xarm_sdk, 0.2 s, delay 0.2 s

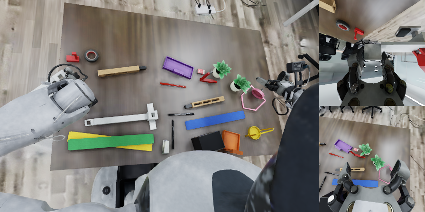R 434 -469 267, 82 16 -56, 19 -98 0, 121. L 426 376 155, 55 29 -79, -62 77 -15, 48. Camera 141 208 875, 24 -26 -94, -6 -96 26
right.set_servo_cartesian([434.0, -468.9, 267.4, -179.8, -56.1, 10.6])
right.set_gripper_position(850)
left.set_servo_cartesian([425.9, 376.2, 154.6, -169.1, 36.9, -134.8])
left.set_gripper_position(338)

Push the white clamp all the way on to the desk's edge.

left.set_servo_cartesian([415.8, 371.9, 133.4, -176.6, 36.6, -155.8])
left.set_gripper_position(26)
